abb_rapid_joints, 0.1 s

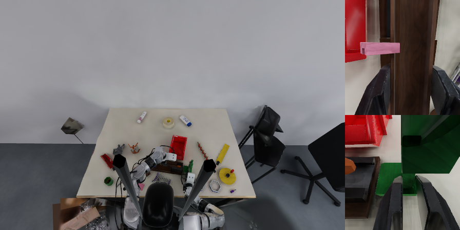R joints -25 -52 58 -13 59 -19 -51, 309 -151 28, 94 -5 -34, -9 -99 -9, 12. L joints -98 23 -76 44 -17 35 -73, 349 7 79, -2 -24 -97, -100 8 0, 37. Camera -49 -47 1061, 65 3 -76, 6 -100 1
T_ROB_R: MoveAbsJ [-25.0,-52.3,57.8,-13.2,58.6,-19.1,-51.4], vmax, fine, tool0;
T_ROB_R: g_MoveTo 11.9;
T_ROB_L: MoveAbsJ [-98.3,22.9,-76.0,44.0,-16.9,35.4,-72.9], vmax, fine, tool0;
T_ROB_L: g_MoveTo 36.9;

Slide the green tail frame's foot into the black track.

T_ROB_R: MoveAbsJ [-25.3,-51.5,58.0,-12.0,58.2,-19.3,-51.1], vmax, fine, tool0;
T_ROB_R: g_MoveTo 0.0;
T_ROB_L: g_MoveTo 0.0;
